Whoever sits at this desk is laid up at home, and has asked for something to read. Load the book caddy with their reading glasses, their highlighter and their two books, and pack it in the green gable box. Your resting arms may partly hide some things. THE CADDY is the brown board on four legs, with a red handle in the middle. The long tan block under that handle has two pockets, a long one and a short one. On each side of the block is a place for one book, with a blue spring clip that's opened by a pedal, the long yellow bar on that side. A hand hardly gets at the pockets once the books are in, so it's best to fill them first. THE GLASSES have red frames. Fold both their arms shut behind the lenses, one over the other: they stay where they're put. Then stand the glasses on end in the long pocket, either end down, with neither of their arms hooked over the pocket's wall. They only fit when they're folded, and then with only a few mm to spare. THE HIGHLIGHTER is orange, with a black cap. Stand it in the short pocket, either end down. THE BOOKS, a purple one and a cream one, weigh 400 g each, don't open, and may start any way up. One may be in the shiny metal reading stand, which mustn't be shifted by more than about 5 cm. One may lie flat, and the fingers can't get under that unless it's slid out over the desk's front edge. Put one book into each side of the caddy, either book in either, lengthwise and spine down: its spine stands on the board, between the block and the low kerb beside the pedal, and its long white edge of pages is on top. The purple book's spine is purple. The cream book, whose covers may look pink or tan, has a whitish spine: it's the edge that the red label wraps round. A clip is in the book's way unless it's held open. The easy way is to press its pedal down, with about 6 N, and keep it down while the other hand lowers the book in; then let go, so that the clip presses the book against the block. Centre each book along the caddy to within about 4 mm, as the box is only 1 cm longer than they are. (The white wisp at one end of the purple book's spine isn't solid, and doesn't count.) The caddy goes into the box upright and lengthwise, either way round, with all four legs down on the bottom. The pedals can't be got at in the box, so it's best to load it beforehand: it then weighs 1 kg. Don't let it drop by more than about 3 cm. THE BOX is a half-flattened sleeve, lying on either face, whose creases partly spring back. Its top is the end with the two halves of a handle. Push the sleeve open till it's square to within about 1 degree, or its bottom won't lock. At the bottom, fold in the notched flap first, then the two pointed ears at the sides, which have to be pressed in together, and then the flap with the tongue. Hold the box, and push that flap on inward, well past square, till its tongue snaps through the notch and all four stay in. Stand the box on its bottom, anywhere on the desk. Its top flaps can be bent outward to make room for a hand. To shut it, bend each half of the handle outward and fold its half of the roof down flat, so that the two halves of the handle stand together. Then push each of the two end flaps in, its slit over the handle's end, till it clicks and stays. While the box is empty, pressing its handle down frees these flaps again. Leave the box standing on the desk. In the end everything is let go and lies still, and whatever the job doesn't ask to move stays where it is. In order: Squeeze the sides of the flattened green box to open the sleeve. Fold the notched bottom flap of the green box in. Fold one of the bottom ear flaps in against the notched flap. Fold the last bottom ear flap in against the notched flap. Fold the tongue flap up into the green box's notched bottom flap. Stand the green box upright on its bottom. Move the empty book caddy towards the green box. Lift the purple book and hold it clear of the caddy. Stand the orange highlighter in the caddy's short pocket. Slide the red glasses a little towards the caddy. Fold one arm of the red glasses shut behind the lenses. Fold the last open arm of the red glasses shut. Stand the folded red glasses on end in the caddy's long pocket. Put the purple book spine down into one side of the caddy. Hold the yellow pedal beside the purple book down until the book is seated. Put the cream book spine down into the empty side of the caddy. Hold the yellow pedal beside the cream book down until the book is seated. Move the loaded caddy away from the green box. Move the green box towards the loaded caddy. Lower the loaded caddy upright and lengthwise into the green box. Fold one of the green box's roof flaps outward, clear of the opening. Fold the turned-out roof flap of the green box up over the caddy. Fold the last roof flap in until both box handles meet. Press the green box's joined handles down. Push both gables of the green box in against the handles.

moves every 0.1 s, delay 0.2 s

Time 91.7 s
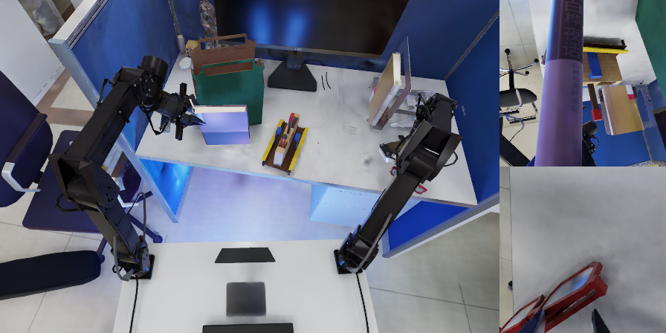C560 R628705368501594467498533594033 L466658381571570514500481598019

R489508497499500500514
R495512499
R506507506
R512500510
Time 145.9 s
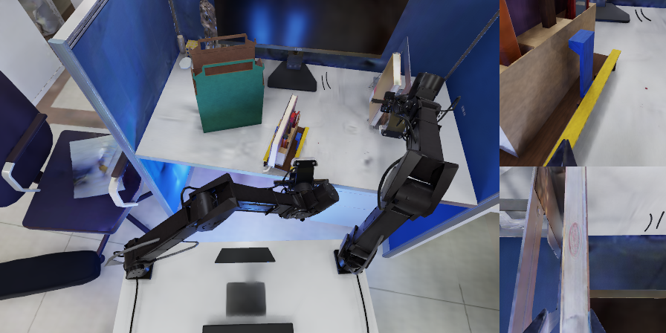C560 R612667412515564575402499520027 L536698371496525597600500504000

R500508512501501499508 L491496502504495500500
R502511516501501499505 L491496502504494500500
R502512516 L491496502504494500500
R504509516 L491496502504495501500
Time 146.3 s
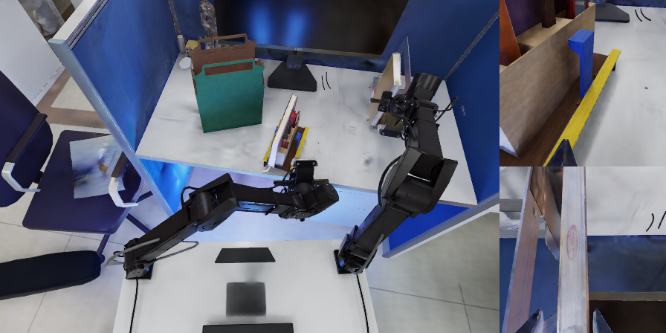C560 R612669415516564575402499521034 L536698371496525597600500504000

R504506514 L490497502504495501500
R505505511 L490497502504495501500
R503501507 L491496502504494500500
R503501506 L491495502504494500500
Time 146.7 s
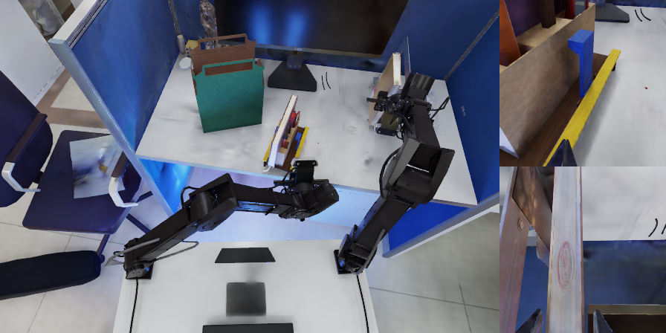C560 R612674420515564575402499521034 L536698371496525597600501504000

R503501506 L491495502504494500500
R503503507 L490497502504495501500
R503503507 L490497502504495501500
R503502507 L491496502504495500500
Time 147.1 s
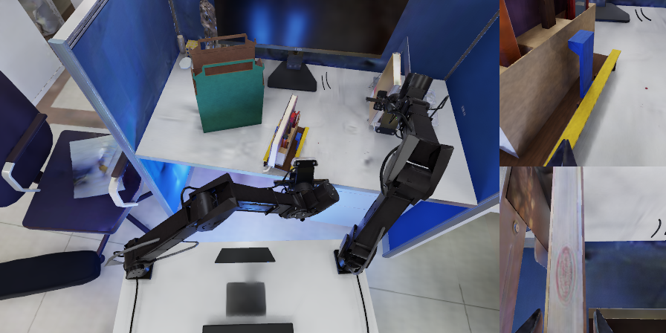C560 R613676422515564575402499521034 L536698371496525597600500504000

R504501506 L491495502504494500500
R504499504501501499465 L491496502504494500500
R503498503501501499465 L491495502504495500500
R501497502501501499479 L491496502504495500500
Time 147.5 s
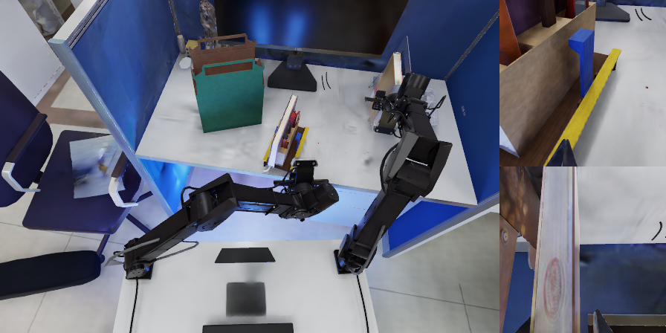C560 R613677424516564575402499521027 L536698371496525597600501504000

R499497502501500500481 L491496502504495500500
R499497502501500500481 L491495502504495500500
R499497502501500500481 L491496502504495501500
R499497502 L491496502504494501500
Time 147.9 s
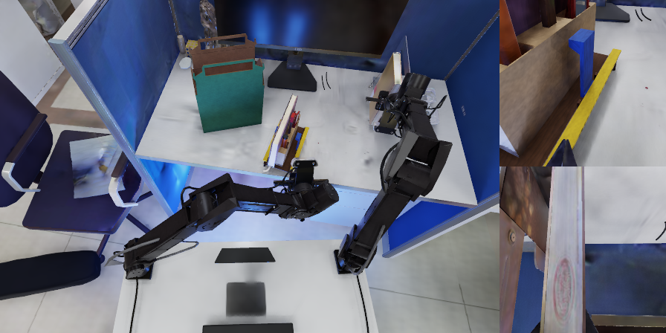C560 R614677424517564575402500522019 L536698371496525597600500504000

R499497502 L491495502504494500500
R499497502 L491496502504494500500
R499498501 L490497502504495501500
R499498501 L490496502504495501500
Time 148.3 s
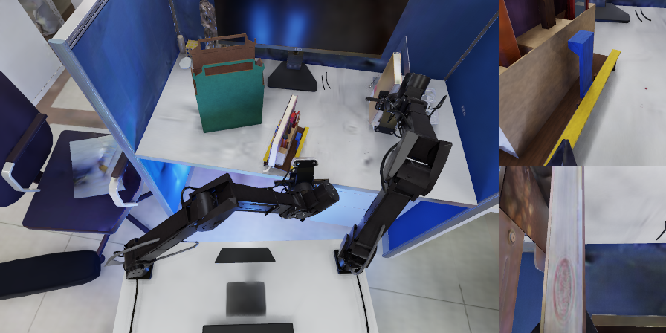C560 R614677424517564575403500522019 L536698371496525597600500504000

R499498501 L491496502504495500500
R499498501 L491495502504495500500
R499498501 L491495502504495500500
R499498501 L491495502504494500500
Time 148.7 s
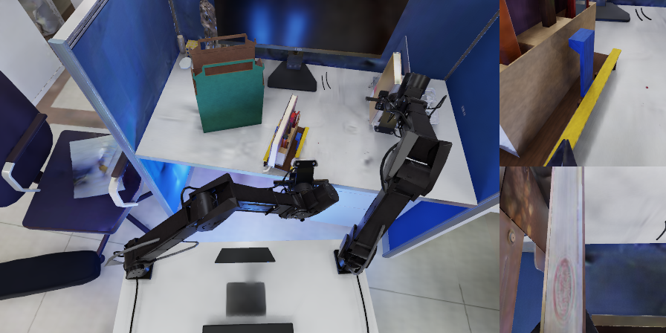C560 R614677424517564575403500522019 L536698371496525597600500504000

R499498501 L491495502504495500500
R500498501 L491495502504495500500
R499498501 L491496502504495500500
R500498501 L492494502504494500500
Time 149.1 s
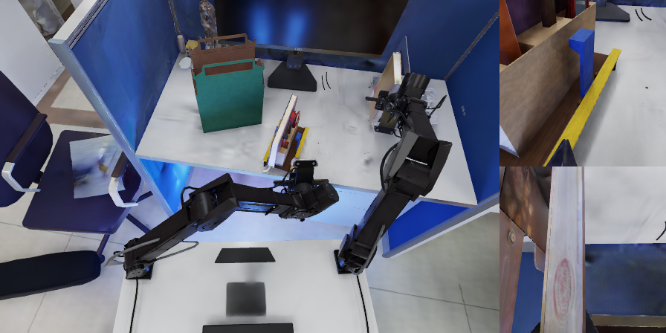C560 R614677424517564575403500522019 L536699371496525597600500504000

R500498501 L492495502504495500500
R499498501 L491495502504495500500
R500498501 L491496502504495501500
R500498501 L491496502504495501500
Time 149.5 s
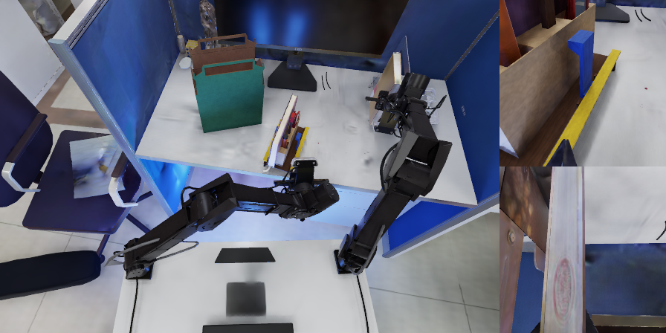C560 R614677424517564575403500522019 L536698371496525597600500504000

R500498501 L491495502504494500500
L491495502504494500500
R500498501 L491496502504494500500
L490496502504495501500
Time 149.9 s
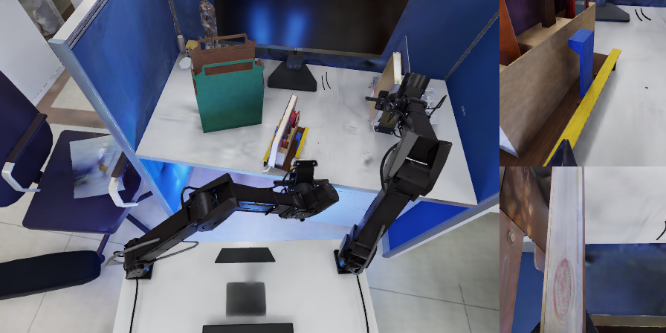C560 R614677424517564575403500522019 L536698371496525597600501504000

L490496502504495501500
L491496502504495500500
L491495502504494500500
L491495502504494500500
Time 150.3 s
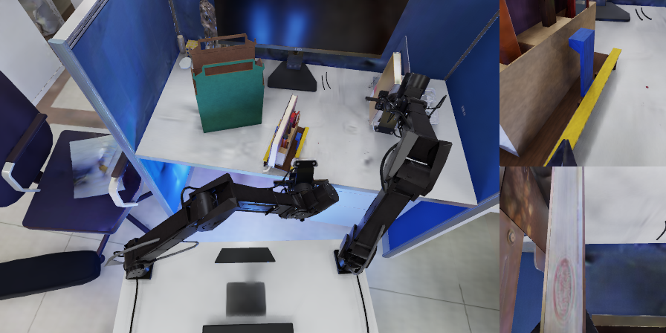C560 R614677424517564575403500522019 L536698371496525597600501504000

L491496502504495500500
L491496502504495500500
L491496502504495500500
L491496502504495501500
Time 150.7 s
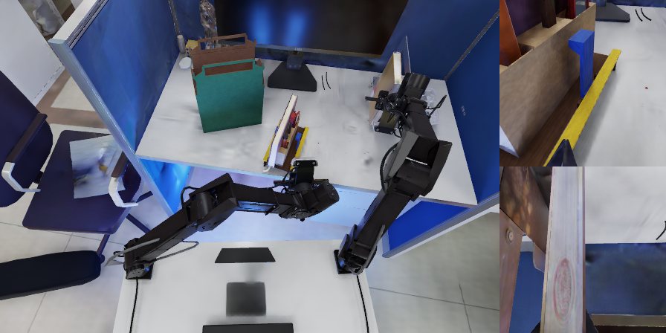C560 R614677424517564575403500522019 L536698371496526597600500504000

L491495502504495501500
R499478502503499499490 L491496502504495500500
R500457504505499498490 L491496502504494500500
R499438504507499497490 L491495502504494500500
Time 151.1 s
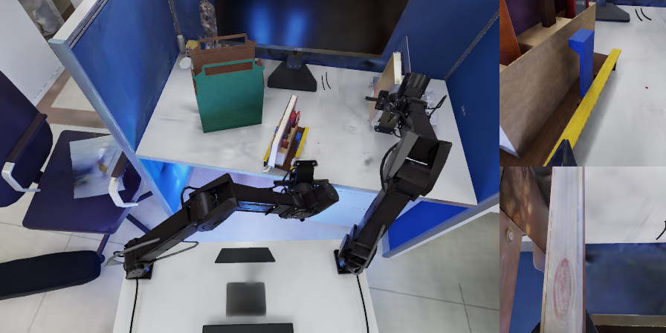C560 R614677424517564575403499522019 L536698371496525597600501504000

R500425502509499496490 L491495502504495500500
R494435491505496492490 L490497502504495501500
R488451481499494489490 L491496502504495501500
R477475469491488481490 L491495502504495500500
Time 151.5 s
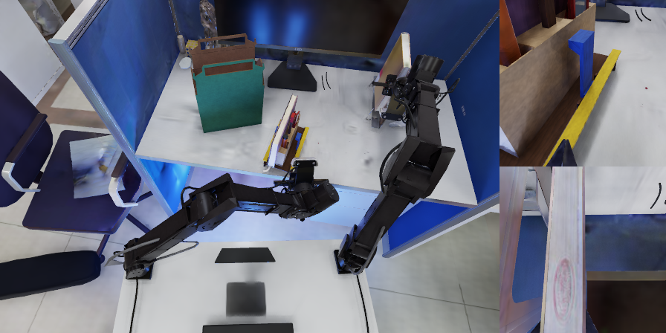C560 R613658426515559579402500519019 L536698371496525597600500504000

R469486463488482475490 L491495502504494500500
R462496458485476467490 L491495502504494500500
R459503455484472462490 L491495502504495500500
R462501460483469459490 L491496502504495501500
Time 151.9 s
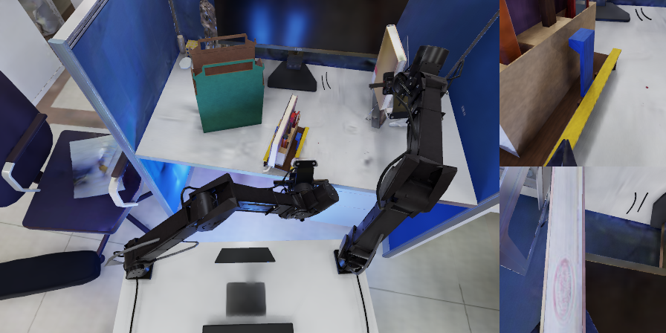C560 R602648415512562577402522498019 L536698371496525597600501504000

R466495466484468458490 L491496502504495501500
R473483477485467457490 L491495502504495500500
R477477483485467457490 L491495502504494500500
R480472489485466457490 L491495502504494500500
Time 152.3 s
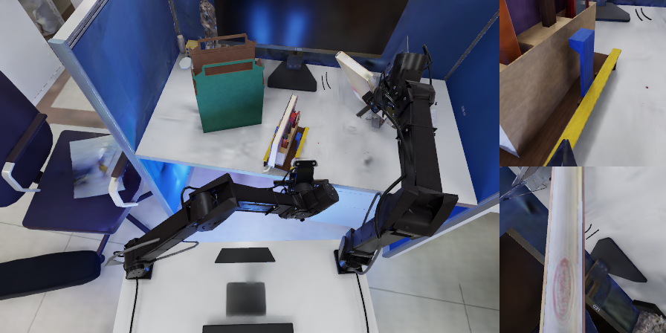C560 R585648401511570571433558453019 L536698371496525597600501504000

R482472492484465457490 L491495502504495500500
R479481491484466458490 L490496502504495501500
R477490490484467459490 L491496502504495501500
R472504489485469462490 L491495502504495500500
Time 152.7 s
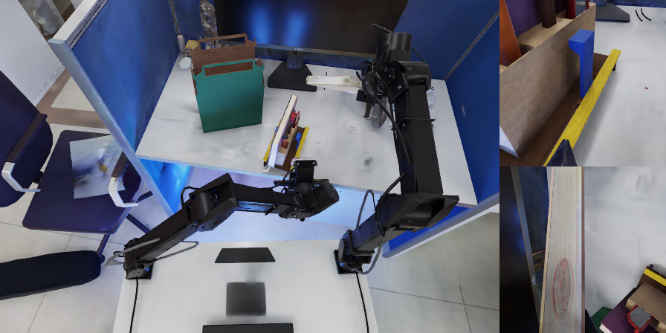C560 R573637398512573567496568427019 L536698371496525597600500504000

R470512490487472464490 L491495502504495500500
R468518490489474465490 L491495502504494500500
R469521491490476466490 L491495502504495500500
R472520492493478467490 L491495502504495500500
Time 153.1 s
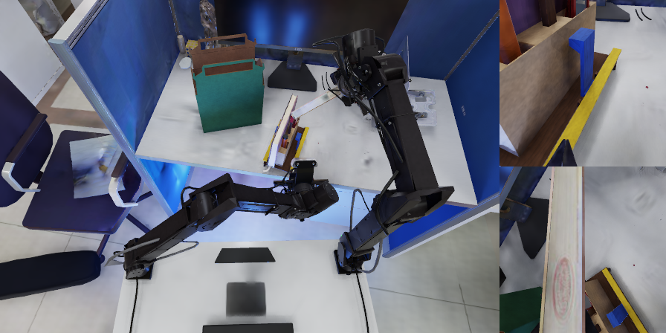C560 R557638394514576563554547430019 L536699371496525597600501504000

R476515494496480469490 L491495502504495500500
R482512496498483471490 L491495502504494500500
R486509498499485473490 L492495502504495500500
R499503500500494480490 L491494502504495500500
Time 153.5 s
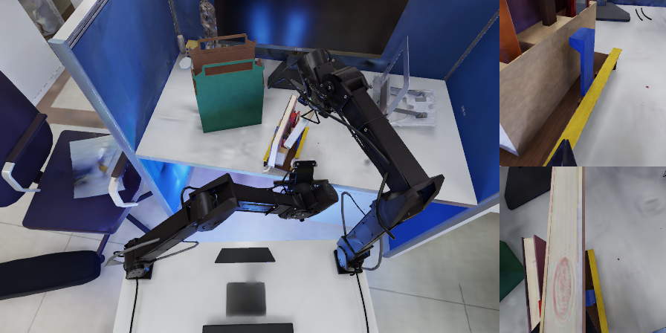C560 R541647389517577562586519453019 L536699370496525597600501504000

R509498501502500487490 L491495502504495500500
R516494502503504491490 L491495502504495501500
R517493502503505491490 L491495502504494501500
R517494501503505492490 L491495502504494500500
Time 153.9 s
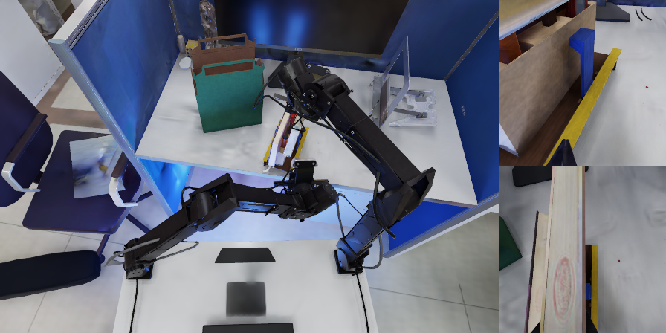C560 R535650389518576563594506466019 L536699371496525597600500504000

R516494500503505492490 L491495502504494500500
R516494500503505492490 L491496502504495500500
R516494500503505492490 L491496502504495500500
R516494500503505492490 L491496502504495500500
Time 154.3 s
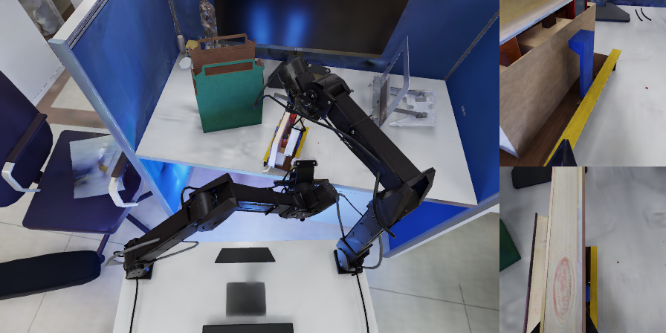C560 R535650389518576563594506465019 L536698371496526597600500504000

R516494500503505492490 L491496502504495501500
R515494500503505492490 L491496502504495501500
R513495500502504493490 L491496502504495500500
R510497500502503495490 L491496502504494500500
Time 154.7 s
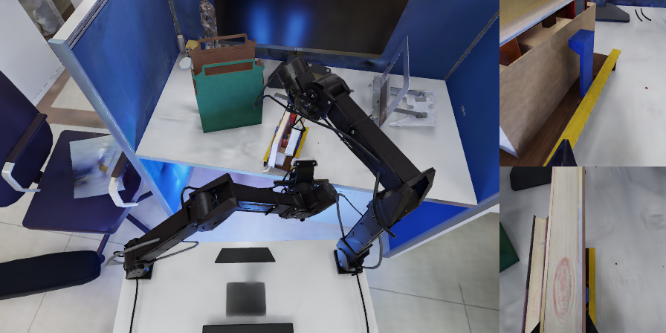C560 R536650389520575563593505464019 L536698371496525597600500504000

R508497500501503496490 L491496502504494500500
R508497500501503496490 L490496502504495501500
R508496500502502496490 L490496502504495501500
R508497500502502496490 L491496502504495501500
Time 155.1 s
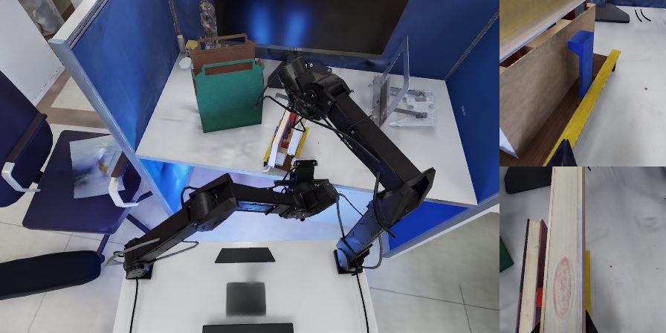C560 R537650389522574564593503464019 L536698371496525597600500504000

R508497501502503496490 L491495502504494500500
R508496501502503496490 L491495502504494500500
R508496501502503496490 L491495502504495500500
R508496501502502496490 L491496502504495500500
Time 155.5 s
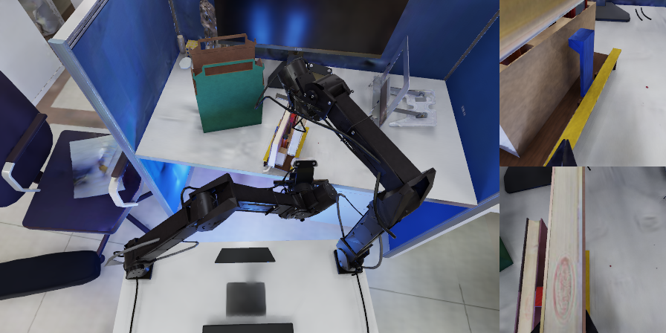C560 R538650389522574563593503464019 L536698371496525597600501504000

R508496501502502496490 L491496502504495500500
R507496501502503496490 L491495502504495500500
R507496501502503496490 L491495502504494500500
R508496501502503496490 L491495502504495500500
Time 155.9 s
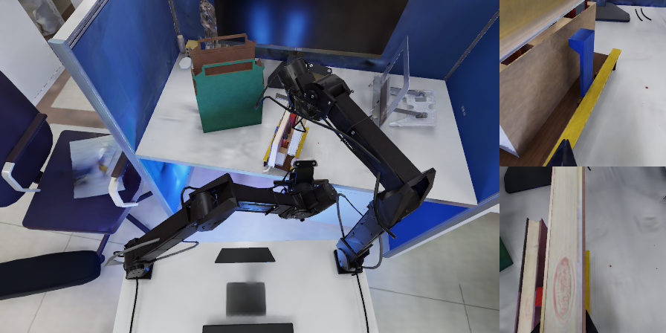C560 R538650389522574563593503464019 L536698371496525597600500504000

R508496501502503496490 L491495502504495500500
R508496501502503496490 L491495502504495500500
R508496501502503496490 L491495502504494500500
R508496501502503496490 L491495502504494501500
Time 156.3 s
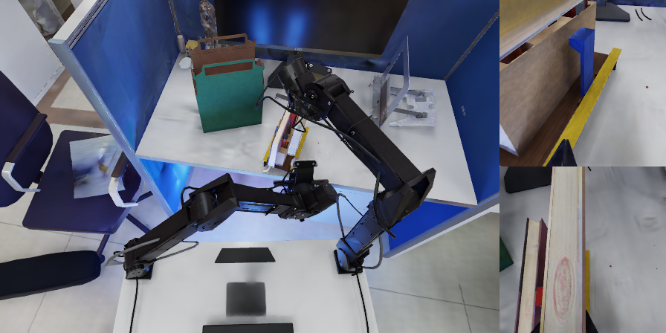C560 R537650389522574564593503464019 L536699370496525597600500504000

R503502501498502496490 L488501503506493501500
R496510502494500497490 L484508504507491501500
R495510501494500498490 L484513504506491501500
R497506499496500500490 L486514504505492502500
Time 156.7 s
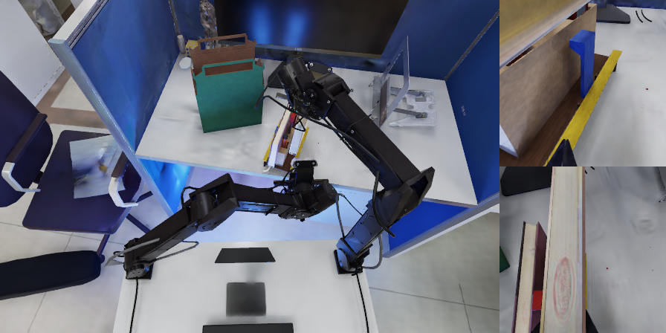C560 R538650390525574563593501463019 L536699371495524597600500505000

R500501498 L488507504504493501500
L489507503503495502500
L490512502501497503500
L491514502500498503500
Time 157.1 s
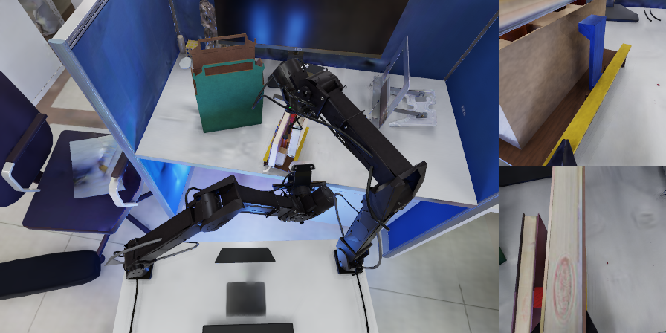C560 R537652390525576560593499463019 L535702371492522597600500508000

L491513502500498504500
L491515502499498505500
L491517502499498505500
L491519502498499506500
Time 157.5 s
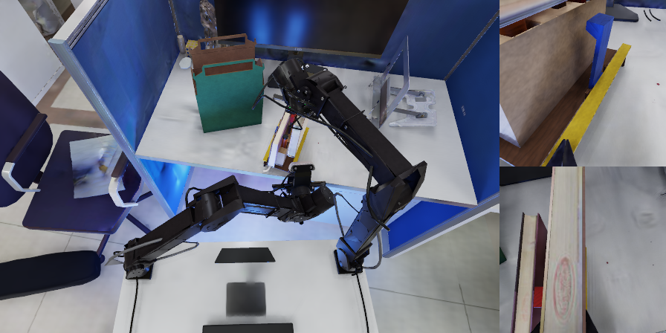C560 R537652390525576560593499463019 L535703371493522597600500508000

L491519502498500505500
L492519501498500505500
L492518501498500505500
L492518501498500506500
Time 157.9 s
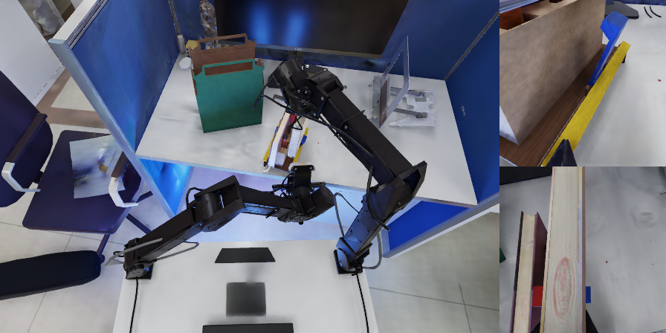C560 R537652389525576560593498463019 L535704371493522597600500507000

L492518501498500506500
L492518501498500505500
L492518501498500505500
L492518501498499505500
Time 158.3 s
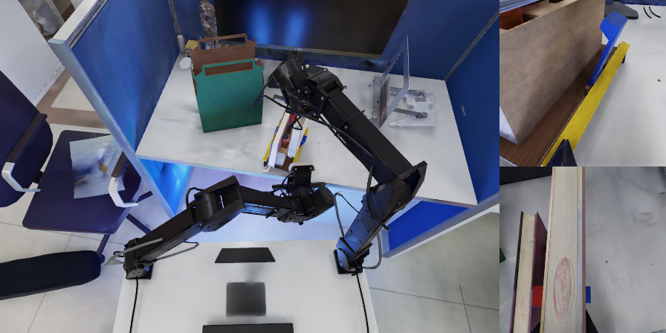C560 R537652389525576559593498463019 L535704371493522597600500507000

L492518501498499506500
L492518501498500506500
L492518501498499505500
L492518501498499505500
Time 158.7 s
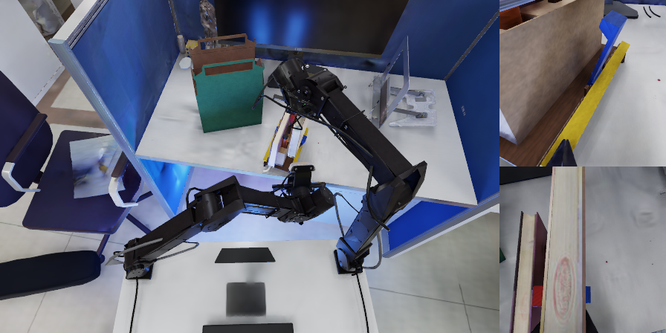C560 R537652389525576559593498463019 L535704371493522597600501507000

R499502500501499500490 L491518501498500505500
R497504501 L491518501498500505500
R496505501501498501490 L492518501498500505500
R495505502 L491518501498499506500
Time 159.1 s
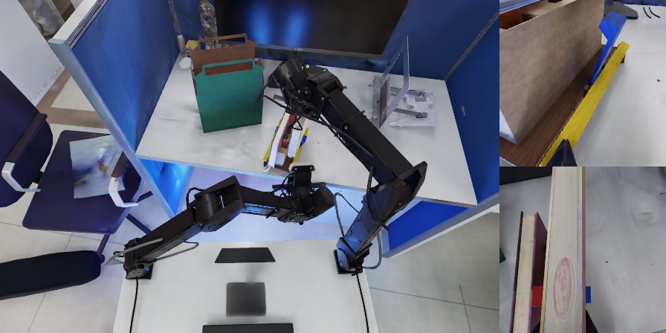C560 R537652389525576560593499463019 L535704371493522597600500507000

R496503501 L491518501498499506500
R497501501 L491518501498499506500
R498500501 L491518501498499505500
L491518501498499505500
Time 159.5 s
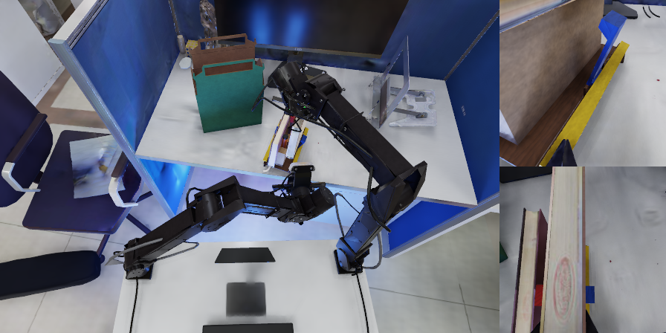C560 R536654390524576560593500463019 L535704371493522597600501507000

L491518501498499505500
L491518501498499505500
L491518501498499505500
L491518501498499506500
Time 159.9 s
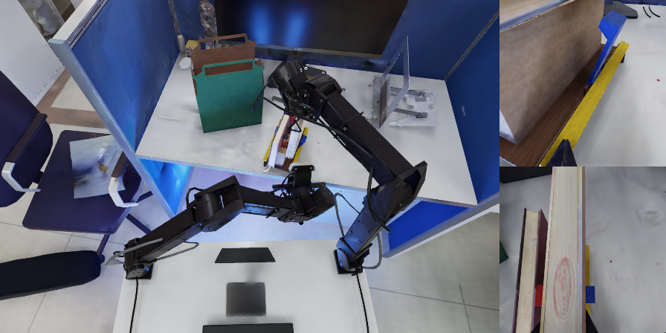C560 R536654390524576560593500464019 L535704371493523597600500507000

R499506500 L491518501498500506500
R500510500 L491518501498499505500
R500513500 L491518501498499505500
R499513501 L491518501498499506500
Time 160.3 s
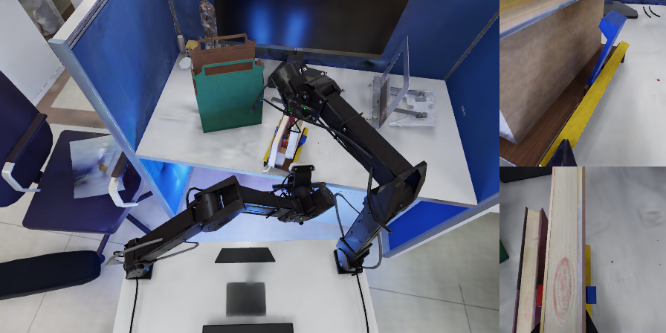C560 R536655390524576560593500464019 L535704371493523597600500507000

R499515501 L491518501498499506500
R499515501 L491518501498499505500
R499511501 L491518501499499505500
R499508502 L491518501499499505500
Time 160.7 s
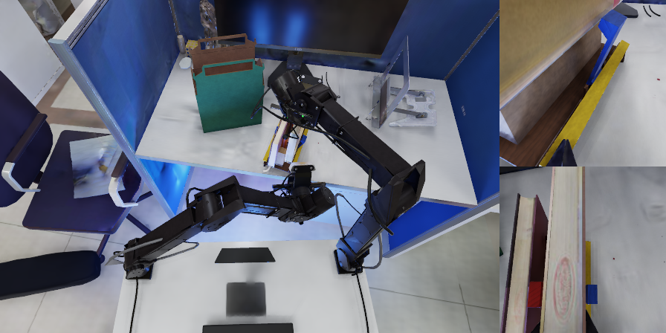C560 R536662390524576560593499464019 L535704371493523597600501507000

R499507502 L491518501498500505500
R499507501 L491518501498499506500
R499506501 L491518501498500506500
R500506501 L491518501498499506500
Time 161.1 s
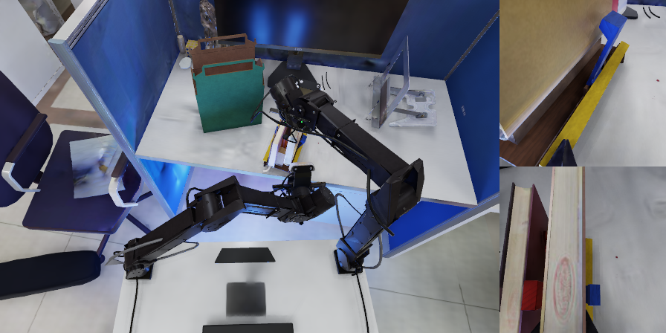C560 R535665390524576560593499464019 L535704371493523597600500507000

R500506501 L491518501498499506500
R500504500 L491518501498499506500
L491518501498499505500
L491518501498499505500
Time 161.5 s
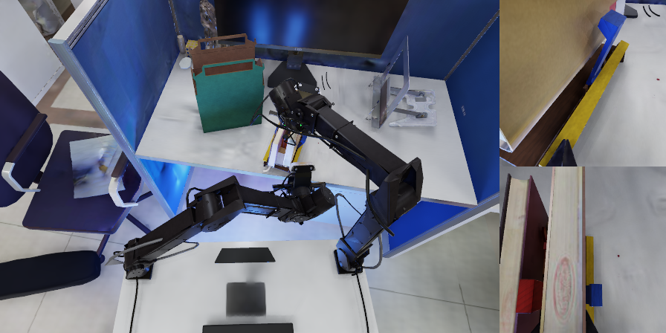C560 R535668390524576560593499464019 L535704371493523597600501507000

L491518501499499505500
L491518501499499505500
L491518501498499505500
L491518501498499506500
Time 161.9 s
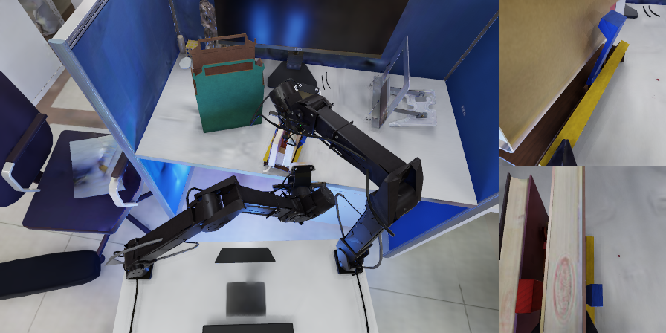C560 R535668390523576560593500464019 L535704371493523597600500507000

L491518501498499506500
L491518501499499505500
L491518501499499505500
R500507501 L491517501498499505500
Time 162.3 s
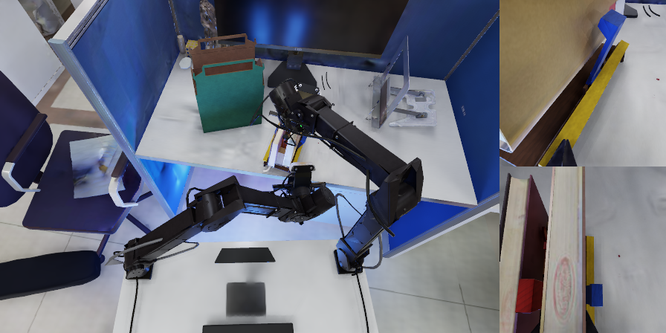C560 R535668390523576561593500464019 L535704371493523597600500507000

R501513502500501501490 L491518501498499506500
R500515502 L491518501498499506500
R500514502 L490518501499499505500
R499513502 L490518501499499505500
